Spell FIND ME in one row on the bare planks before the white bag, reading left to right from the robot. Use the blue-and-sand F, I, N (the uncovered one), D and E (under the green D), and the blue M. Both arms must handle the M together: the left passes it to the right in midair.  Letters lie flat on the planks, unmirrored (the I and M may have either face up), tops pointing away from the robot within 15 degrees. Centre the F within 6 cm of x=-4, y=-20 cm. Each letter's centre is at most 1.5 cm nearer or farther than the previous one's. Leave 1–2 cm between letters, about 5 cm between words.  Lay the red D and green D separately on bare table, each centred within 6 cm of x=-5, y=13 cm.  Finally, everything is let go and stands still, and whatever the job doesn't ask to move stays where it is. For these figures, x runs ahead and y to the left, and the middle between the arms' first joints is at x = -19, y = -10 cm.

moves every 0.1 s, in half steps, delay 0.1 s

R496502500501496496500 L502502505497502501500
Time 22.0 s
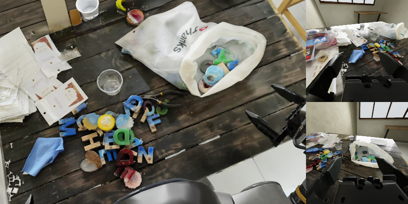C571 R558632300433520572573500568082e565642232 L427636251503533594600496498082e465640187

R492506499504490495500 L504504508497504503500
R482510497509478488500 L508508518492508505500
R475516497511468483500e524484494 L512510526488512508500
R469520497512462479500e529480496 L513514533486516510500
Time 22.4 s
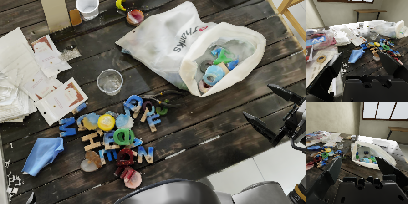C571 R556633300429521567568496573082e565642233 L428637253505535593600498495082e463640187

R463520495513460481500 L513516533484516509500
R461516496515458482500 L513518533484516509500
R465518496514458480500e525484518 L516518532483516511500
R467522496515460478500e530480517 L515516533485516512500
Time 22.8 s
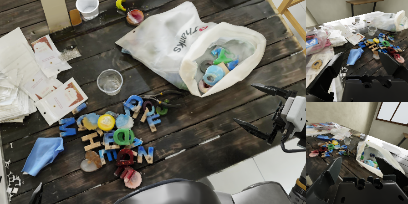C571 R549636300417526550547482587082e569640234 L430640259512545589599502485082e458639189

R466522494514460480500 L515516533485514512500
R463518495515460482500 L513516533484514509500
R467520496514458480500 L514518531484514509500
R470524495513460477500e525478531 L513518533484516509500
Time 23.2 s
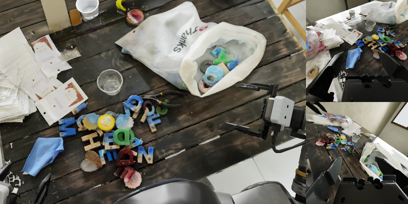C571 R542639299411534531522471593082e573637238 L434643266517553583597507475082e452637192

R470524495513460477500e527474529 L512518530484514509500
R468520494514460480468 L510518531483514511460
R465518496514460484468 L510518529484514509460
R470520495516460480481 L510518531486514510460
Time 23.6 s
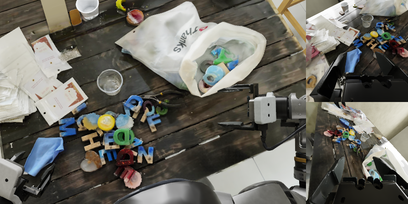C571 R536643298411544512494462592061e576634245 L437646272522562575593509465058e445634196

R472522496515460478500e514474544 L510518531486514510474
R472522496515460478500e515470546 L510518531483514511486
R469522497514460480500 L510518531483514511500
R469520497513460481500 L508518531483512511500
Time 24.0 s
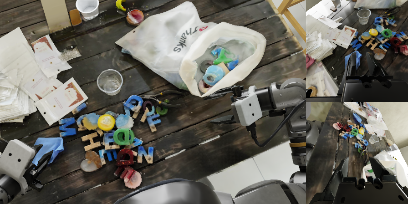C571 R529647297417555495466457584050e578631253 L440649278526570567588511454023e439631203

R471522498512460479500 L508518531483512511500
R474522497512460479500e496474552 L508518531485512512500
R474524497515460478500e494472551 L508518531485514512500
R473522498514460480500 L506518530485514512500
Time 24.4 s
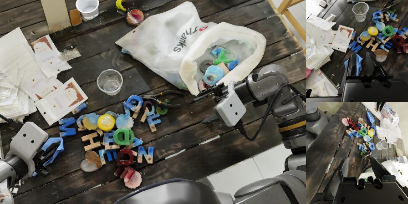C571 R523651296428566480442457569050e576629262 L443652284528577558583511445022e434628212

R470522500513460481500 L504516529482512513500
R473522498514460480500 L504518529482512513500
R475522497513462477500 L504518529482512513500
R473522498515460478500 L504518529484512513500
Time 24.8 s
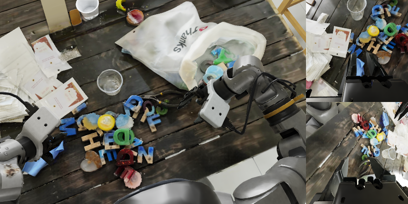C571 R517655295443576469422460548050e572626271 L446655290528584547576511436022e432625222

R474522501515460478500 L505516532485514512500
R474522501514460480500 L505514534485514512500
R474520501512462479500 L504512536487514512500
R474520501512462479500 L504512536487514512500
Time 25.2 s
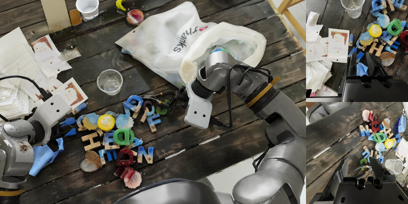C571 R511659293462585464408468524050e565623279 L449659295527589536569508428022e432623232

R473520503514460480500 L502510535487514512500
R473520503514460480500 L501508537489514513500
R474520505515460478500 L501508537488514515500
R485510507511476487500 L498500527494508511500
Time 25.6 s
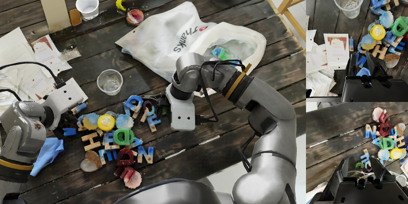C571 R506663292482591463402480498050e556620286 L452663300525594524562504421022e435622241

R487510506511478489500 L497498526495506509500
R482506508511478489500 L498494527497508507500
R477504511512476490500e454474519 L501492532497508509500
R487500512509486493500 L495490524499506508500
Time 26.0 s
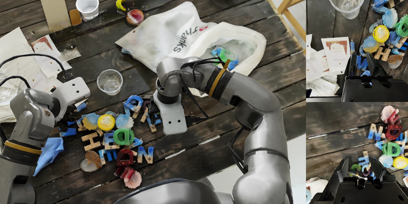C571 R504666291495594466402489482050e549619289 L453666303522596517557501418022e438621247

R490500509507488494500 L496490522500504506500e507476522
R485498507506488496500 L498488523502504505500e506476519
R482496508508488496500e473476509 L505488521501504503500
R485494512510488497500e475470510 L503490520499504502500
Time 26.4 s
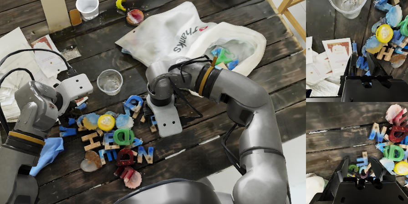C571 R502668291503595468404494473050e544617290 L453667305519597513554501416022e439619251

R488494510507490498500 L504486523
R487496506503492499500 L502486522503504503500
R483494506504492500500 L501484522503504503500
R485490507504494501500e481478506 L499482519503504503500
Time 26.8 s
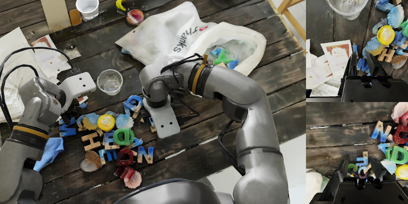C571 R502670291508595471406498467050e541614291 L454668306519598510552499415022e441618253

R488488510506496502500e487478506 L496482518505502504500
R491488507 L496482516506500502500
R490490505 L498480516507500503500
R488488508 L500480517507500503500
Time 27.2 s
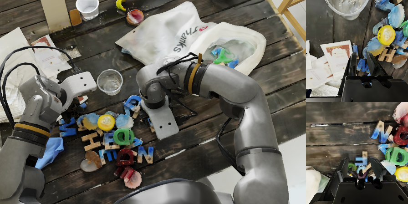C571 R502670291510596473407500464050e539613292 L454669306519598509552498414022e442618254

R488488508 L500478517507500503500
R488488508 L496480516506500502500
R489488507 L498480516506502502500
R489488507 L498480516507502503500
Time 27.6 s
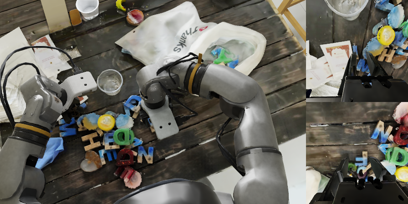C571 R502670291510596473407500464050e539613292 L454669306518598508552498414022e442618254

R488488508 L498480516508500501500
R488488508 L498478516508500501500
R488488508 L497480514506500502500
R488488508 L497480514506500502500
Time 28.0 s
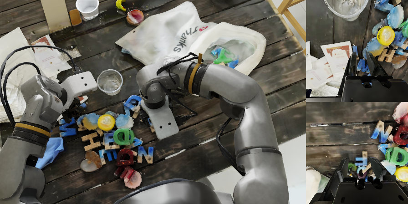C571 R502670291510596473407500464050e539613292 L455668306519598509551498414022e442618254

R488488508 L497480514506500502500
R490488505 L496480516506500502500
R490488505 L496480516507500503500
R490490505 L496480516507500503500
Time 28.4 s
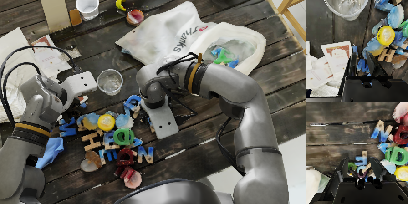C571 R502670291510596473407500464050e539612292 L454669306519598508551498414022e442618254

R490490505 L498480516508500501500
R490490505 L496480516506498502500
R490490505 L496480516506498502500
R492490505 L497480514506498502500
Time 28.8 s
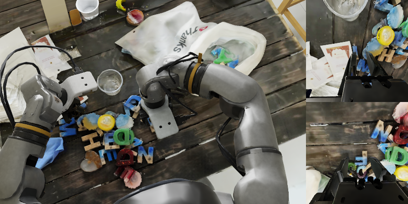C571 R501670291510596473407500464050e539612292 L454668306519598508551498414022e442618254

R492490505 L498480516508500501500
R492490504 L498480516508502501500
R492492504 L498480516508500501500
R492492504 L497480514506500502500
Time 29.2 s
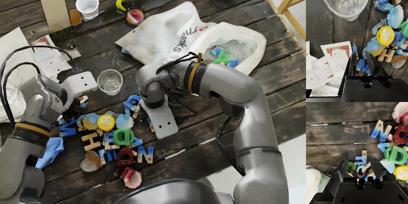C571 R501669291510596473407500464050e539612292 L455668306519598509551498414022e442618254

R492492504 L497480514506500502500
R489494507 L497482514506500502500
R487496506500498504500 L496482516506500502500
R485498507500496504500 L496480516507498503500
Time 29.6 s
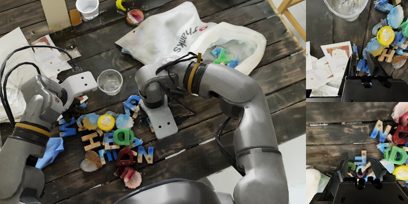C571 R501669291510596473407499464050e538612292 L455668306519598509551498414022e442618254

R486498508500496504500e484482503 L496480516507500503500
R488500508502496505500e482480504 L499480515508500501500
R496506505501496503500 L494480515506500500500
R496510500499496502500 L496480516506500500500
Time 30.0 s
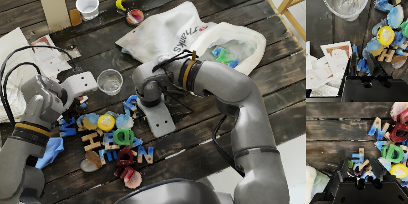C571 R499670292508596474408497462050e536611292 L455668306518598509551498414022e442618254

R496506505 L497482514506500502500
R500506506 L501480515506500502500
R500508506 L501480515506500502500
R499510504e489496500 L498480516506500502500
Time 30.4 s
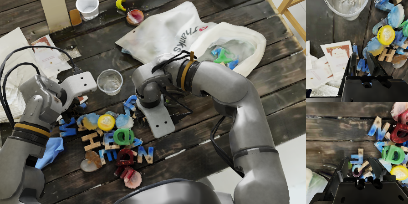C571 R498671292507596473408496460050e535611292 L454669306518598509551498414022e442618254

R499510504e489494500 L498480516508500501500
R502508507 L498480516508500501500
R500506506 L498480516508500501500
R500504506 L498480516506500502500
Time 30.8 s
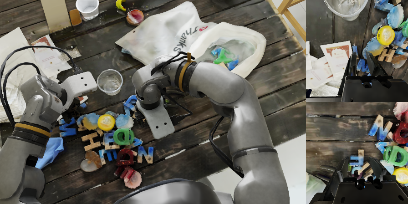C571 R498673291507596473408496461050e534611292 L454668306519598508551498414022e442618254

R500506506 L499480515506500502500
R500508504 L497480514506500502500
R500508504 L498480516507500503500
R500508504 L496480516507500503500
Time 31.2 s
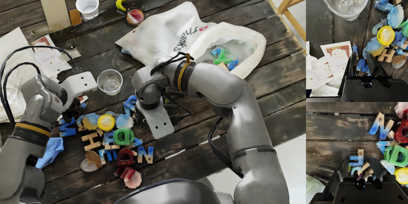C571 R498674292507596473408496460050e533611292 L455669306519598508551498414022e442618254

R500508504 L496480516507500503500
R500508504 L496480516506500502500
R502508505 L496480516506500502500
R502508505 L494480515506500502500
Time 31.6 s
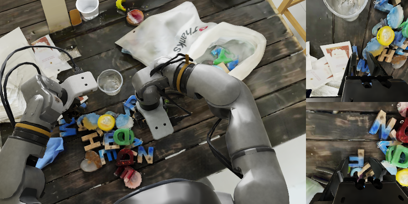C571 R498676292507596473408496460050e533612291 L454669306519598508551498414022e442618254

R503510503 L498480516508500501500
R500500500500500500500 L498480516508500501500
L498478516508500501500
L497480514506500502500
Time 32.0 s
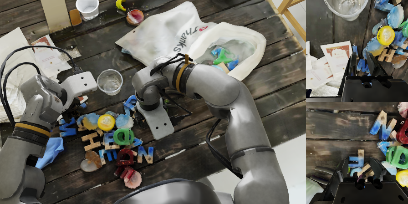C571 R498676291507596473409495459050e532612291 L455668306519598508551498414022e442618254

R501498503 L497480514506500502500
R501496503 L497480514506500502500
R502496501 L496480516507500503500
L496480516507500503500
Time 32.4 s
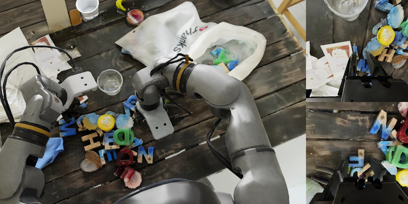C571 R498676292507596473409496460050e533612291 L454668306519598508551498414022e442618254

R499496502 L496480516507500503500
R497496501 L497482514506498502500
R499496502500500500460 L497480514506498502500
R499496504500500500460 L498484512
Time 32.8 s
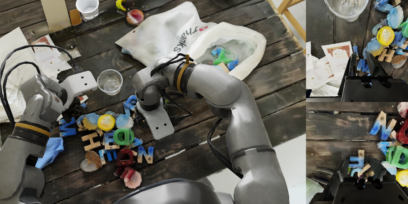C571 R498675291507596473409496460043e533612291 L455668306518598509551498414022e442618254

R499496504500500500465 L498484512
R497496501502500501470 L498484512
R497496503502500501470 L498486512
R497496503502500501470 L498486512
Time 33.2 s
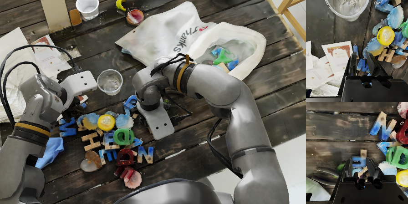C571 R498675291507596473409496460031e533612291 L454668307518598509551498414022e442618254

R498490506 L498484512
R499482504 L498484512
R496470505 L498486512
R495464502 L498486512
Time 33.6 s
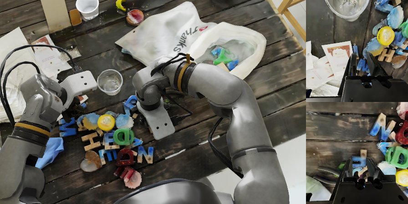C571 R498674291508596473409496459031e533611292 L454668307518598509551498414022e442618254

R495464502 L498486512
R497464501 L498486512
R497476501 L498486512
R496486500 L498486512
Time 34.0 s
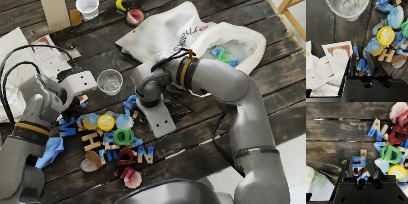C571 R498669291508596473409496459031e535608292 L454668307518598509551498414022e442618254

R495494502 L500484513
R496494505 L500484513
R496494505 L499490508
R495494502 L500492506
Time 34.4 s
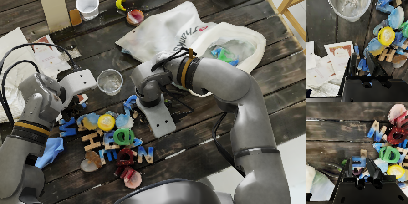C571 R498668291508596473409496459031e535608292 L454667307518598510551499414022e442617255

R495494502 L502492507
R496494505 L500492506
R496494505 L500492506
R497494503 L500492506
R495494502 L500492506
R496494505 L500492506
R496494505 L500492506
R495494502 L500492506
R495494502 L500492506
R496494505 L500492506
R496494505 L500494504
R496494505
